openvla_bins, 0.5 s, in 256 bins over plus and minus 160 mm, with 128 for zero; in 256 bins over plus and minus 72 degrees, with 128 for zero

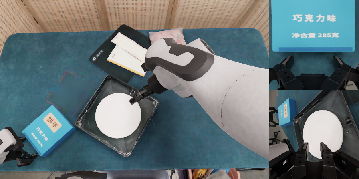R 6 39 736, -62 49 61, 60 -22 77, 27. L -447 249 796, 20 19 96, 70 66 -27, 85. Camera 847, -2 -35 -94

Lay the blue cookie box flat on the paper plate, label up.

27 139 136 161 103 65 114 128 128 128 128 128 128 255
